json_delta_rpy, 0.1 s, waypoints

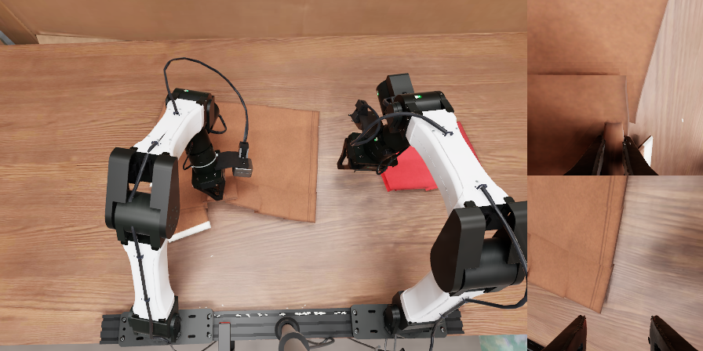R 325 -156 127, -3 38 -92, 6 -92 -38, 36. L 287 140 55, -49 -20 -85, -85 -11 52, 12. Camera 35 36 906, 33 0 -94, -2 -100 0

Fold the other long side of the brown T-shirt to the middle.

{"right": {"position": {"x": -0.5, "y": -0.1, "z": -0.3}, "rotation": {"roll": -0.7, "pitch": -0.4, "yaw": 0.4}, "grip": 0.40}, "left": {"position": {"x": 10.6, "y": 1.1, "z": 2.3}, "rotation": {"roll": -1.5, "pitch": -1.5, "yaw": 0.1}, "grip": 0.00}}
